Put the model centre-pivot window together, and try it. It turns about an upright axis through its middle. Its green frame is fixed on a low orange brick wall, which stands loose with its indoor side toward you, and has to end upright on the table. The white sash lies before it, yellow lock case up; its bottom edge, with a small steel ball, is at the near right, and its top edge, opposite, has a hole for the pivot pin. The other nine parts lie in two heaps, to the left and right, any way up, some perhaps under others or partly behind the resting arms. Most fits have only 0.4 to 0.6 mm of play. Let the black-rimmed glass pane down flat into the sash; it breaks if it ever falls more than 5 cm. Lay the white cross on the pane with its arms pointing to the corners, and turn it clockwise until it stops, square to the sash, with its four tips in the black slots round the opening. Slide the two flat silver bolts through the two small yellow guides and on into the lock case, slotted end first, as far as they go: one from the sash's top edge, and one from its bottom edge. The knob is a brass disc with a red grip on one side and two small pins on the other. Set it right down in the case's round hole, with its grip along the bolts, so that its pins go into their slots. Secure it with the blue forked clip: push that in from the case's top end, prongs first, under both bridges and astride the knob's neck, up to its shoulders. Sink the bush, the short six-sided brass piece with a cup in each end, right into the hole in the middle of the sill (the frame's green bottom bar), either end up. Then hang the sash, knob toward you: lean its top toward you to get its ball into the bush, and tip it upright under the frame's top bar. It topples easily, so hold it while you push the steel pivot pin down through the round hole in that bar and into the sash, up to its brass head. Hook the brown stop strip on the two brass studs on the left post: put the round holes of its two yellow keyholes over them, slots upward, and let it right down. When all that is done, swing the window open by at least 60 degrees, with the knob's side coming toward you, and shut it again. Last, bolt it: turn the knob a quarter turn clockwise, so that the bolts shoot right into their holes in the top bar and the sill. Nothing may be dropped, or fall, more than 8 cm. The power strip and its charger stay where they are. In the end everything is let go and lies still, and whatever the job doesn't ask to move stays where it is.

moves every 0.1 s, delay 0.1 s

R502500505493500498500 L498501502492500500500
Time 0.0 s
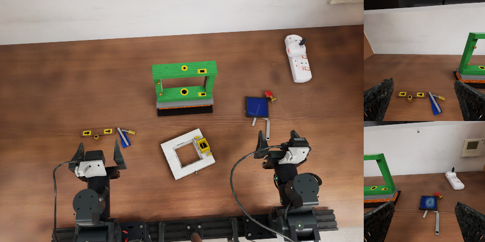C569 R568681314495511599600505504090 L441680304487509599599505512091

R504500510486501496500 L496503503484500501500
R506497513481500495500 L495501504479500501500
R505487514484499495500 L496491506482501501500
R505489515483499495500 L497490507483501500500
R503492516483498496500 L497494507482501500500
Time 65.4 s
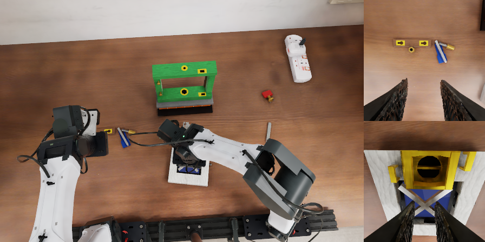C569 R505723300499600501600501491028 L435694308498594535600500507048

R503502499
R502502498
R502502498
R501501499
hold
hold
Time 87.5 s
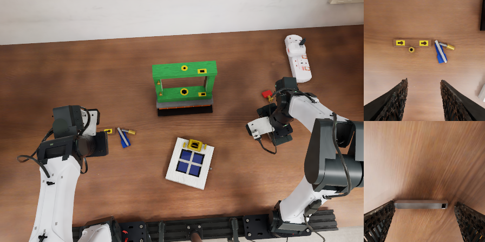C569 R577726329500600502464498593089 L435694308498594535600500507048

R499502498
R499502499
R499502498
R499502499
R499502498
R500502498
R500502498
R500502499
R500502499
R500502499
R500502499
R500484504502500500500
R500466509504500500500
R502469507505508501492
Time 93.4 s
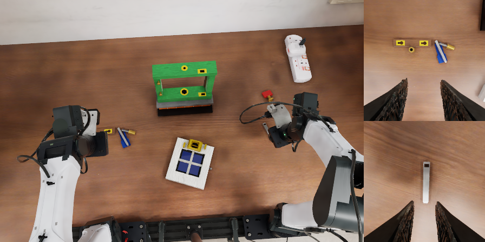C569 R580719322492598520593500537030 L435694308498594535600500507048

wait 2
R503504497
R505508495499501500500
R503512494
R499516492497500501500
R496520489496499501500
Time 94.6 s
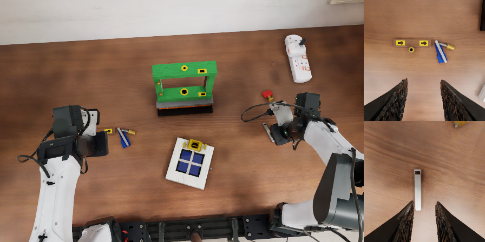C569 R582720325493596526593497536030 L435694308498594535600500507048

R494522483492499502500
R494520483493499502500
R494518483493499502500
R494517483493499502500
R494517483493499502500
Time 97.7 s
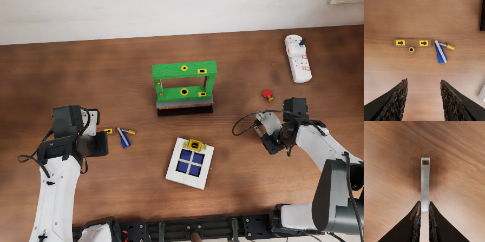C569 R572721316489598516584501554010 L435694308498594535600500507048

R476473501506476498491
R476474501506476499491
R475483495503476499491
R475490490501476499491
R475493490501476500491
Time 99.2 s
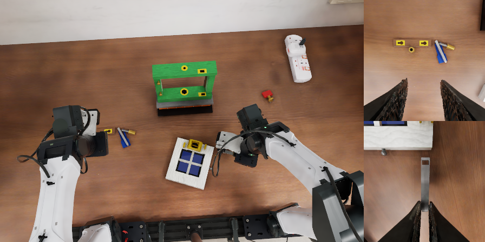C569 R545718305485599504526500596010 L435694308498594535600500507048

R491499507
R490498508
R491497509
R494495509502502501491
R495494510503502501491
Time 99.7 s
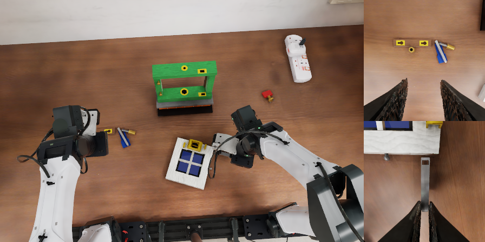C569 R543720304486599502525502597010 L435694308498594535600500507048

R496493510503502501491
R496493510503501501491
R497493510503501501491
R497494509
R498496507
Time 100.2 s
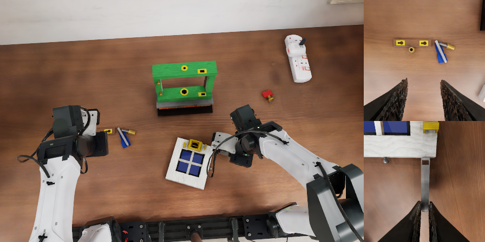C569 R542719305485599503526500597010 L435694308498594535600500507048

R499497504
R500498503
hold
hold
hold
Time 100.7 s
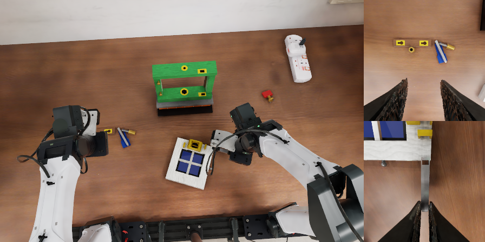C569 R542718306485599505526499596010 L435694308498594535600500507048

hold
R497501500
R494502501
R494503501
R492503500
R492503500
R493503500
R493503501
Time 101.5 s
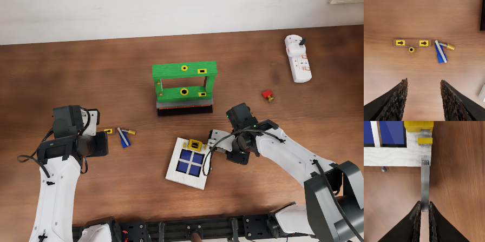C569 R540719307485599505526499597010 L435694308498594535600500507048

R493503500499500501491
R494502500
R496501499
R497501499
R497501498
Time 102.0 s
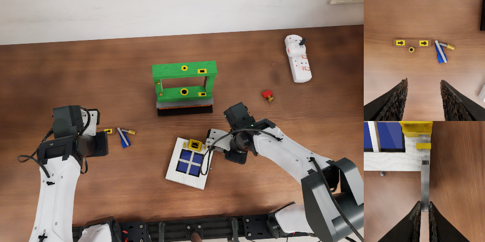C569 R538719308485599505526499596010 L435694308498594535600500507048

R497501498
R497501498
R497501499
R498501499
hold
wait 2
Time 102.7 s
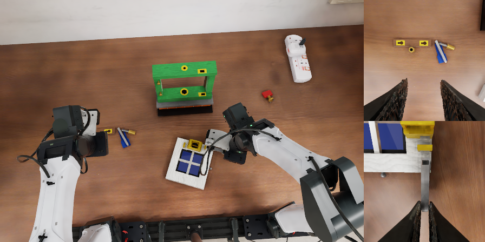C569 R538720307485599505526499597010 L435694308498594535600500507048

hold
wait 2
R499500500
R498501500
R497501501
R497501501499500499491
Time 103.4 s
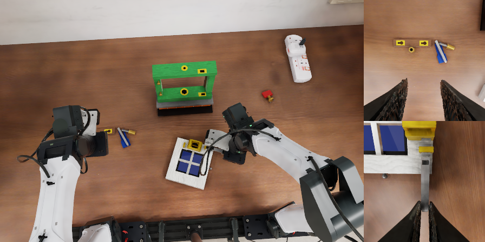C569 R537720307484599504526500597010 L435694308498594535600500507048

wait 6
R502500499
hold
R499501501
R497501501
R496501501501500500491
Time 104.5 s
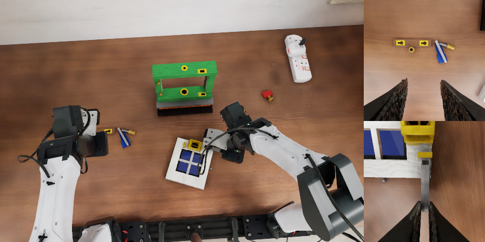C569 R536720308484599504526500597010 L435694308498594535600500507048

R495502501
R493502502502500501491
R491502502
R494502501
R494502501
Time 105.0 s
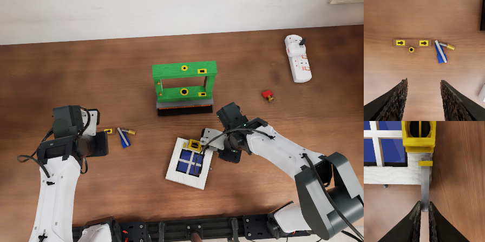C569 R533720308483598505526499597010 L435694308498594535600500507048

R492502502
R492502502
R494502502
R496502501
R497501501
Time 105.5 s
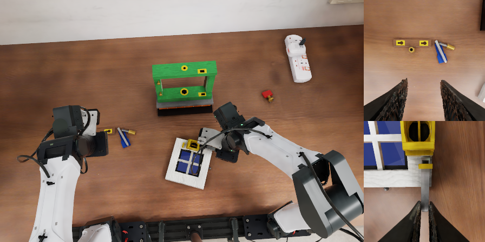C569 R532720309484599505527499596010 L435694308498594535600500507048

R498501501
R498501501
R498501501
R498501500
hold
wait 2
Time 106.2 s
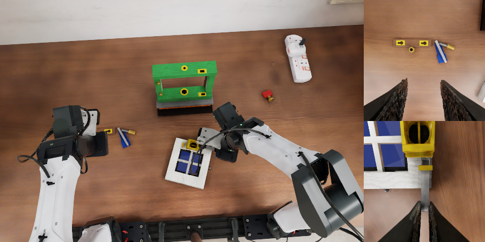C569 R531720309483598506526499597010 L435694308498594535600500507048

hold
R501501500499499501491
R502501500498497501491
R499501501499497501491
R496501502499498502491
R495501502
R496501501
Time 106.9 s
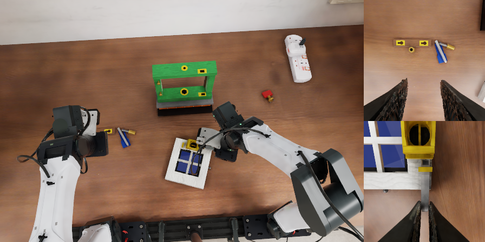C569 R531720310483598506524499597010 L435694308498594535600500507048

R498501500
hold
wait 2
R500500500500499500515
R500500500500499500515
R500500500500499500512
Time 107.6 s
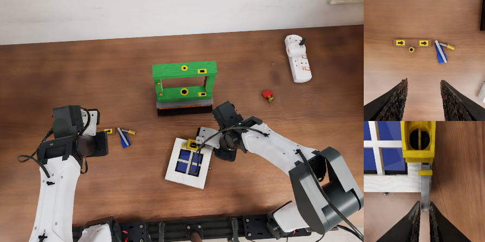C569 R530721310482598505524500597011 L435694308498594535600500507048

R500498501
R500498501
R500498501
R508500500501501503500
R517502498502501505500
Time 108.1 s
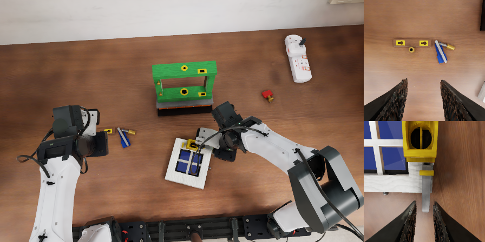C569 R530721310481598505523500597023 L435694308498594535600500507048

R521503495501501505500
R522503491500501504500
R514501493
R510500494
R506500495501500501492
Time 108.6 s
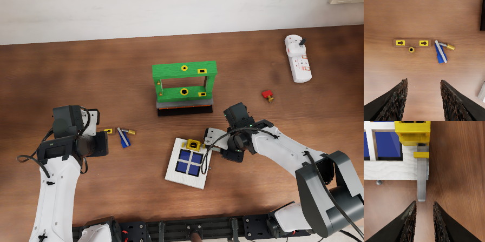C569 R535722310477597506524500597023 L435694308498594535600500507048

R506500495501500500492
R506500495500501500487
R506500495500501500491
R506500495
R504500496
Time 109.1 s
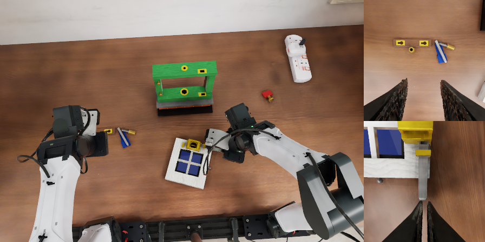C569 R535722309476597506523499597005 L435694308498594535600500507048

R503500498
hold
R496500500
R490500501
R484500503
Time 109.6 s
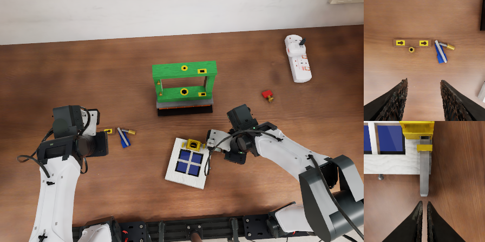C569 R536722309476597507524499597005 L435694308498594535600500507048

R481500505
R483500507
R484499509
R485499510
R485499510
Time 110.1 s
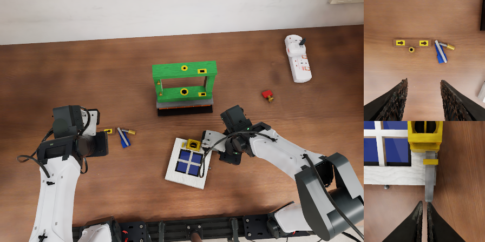C569 R532722308475597506523500597005 L435694308498594535600500507048

R486500510
R486500510
R486500510
R488500509
R491500509
